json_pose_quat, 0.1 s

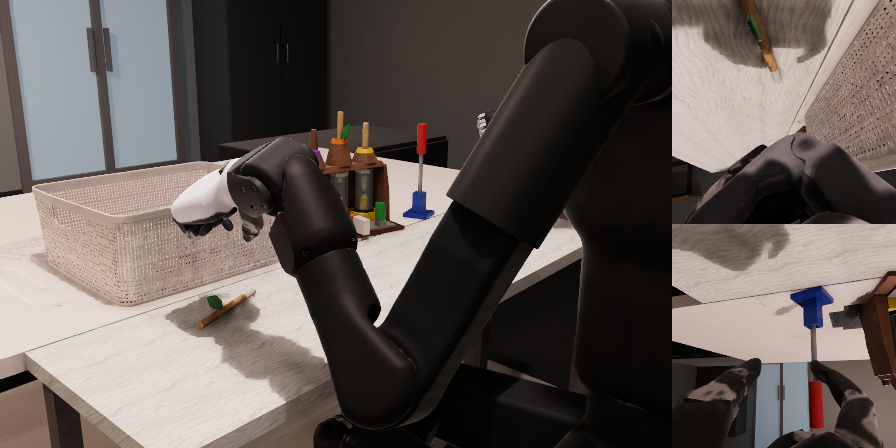R 419 -280 123, 74 -20 -65, 26 97 0, 36, tips 7 91 171, 8 148 180, -12 101 122, -23 102 122, -37 101 124. L 437 259 107, 27 -69 -67, 96 18 20, 25, tips 29 109 163, 31 159 167, 30 111 106, 50 114 101, 65 118 97. Camera -250 746 357, 69 -67 -28, -70 -72 0
{"right": {"position": [0.419, -0.280, 0.123], "rotation": [0.416, 0.118, 0.900, -0.055], "gripper": 0.036, "thumb": [0.007, 0.091, 0.171], "index": [0.008, 0.148, 0.180], "middle": [-0.012, 0.101, 0.122], "ring": [-0.023, 0.102, 0.122], "little": [-0.037, 0.101, 0.124]}, "left": {"position": [0.437, 0.259, 0.107], "rotation": [0.364, 0.615, 0.676, -0.179], "gripper": 0.025, "thumb": [0.029, 0.109, 0.163], "index": [0.031, 0.159, 0.167], "middle": [0.030, 0.111, 0.106], "ring": [0.050, 0.114, 0.101], "little": [0.065, 0.118, 0.097]}}

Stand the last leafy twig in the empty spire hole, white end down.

{"right": {"gripper": 0.040, "thumb": [0.007, 0.092, 0.171]}, "left": {"position": [0.429, 0.282, 0.089], "rotation": [0.371, 0.573, 0.700, -0.212], "gripper": 0.033, "thumb": [0.029, 0.110, 0.163], "index": [0.031, 0.158, 0.167]}}
